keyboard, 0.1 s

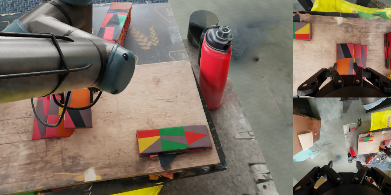R 370 301 377, 0 87 49, -100 -1 1, 87. L -167 677 540, -12 99 -2, -98 -12 -16, 63. Camera 716, 0 78 63, 100 0 0

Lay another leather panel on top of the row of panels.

L> x11
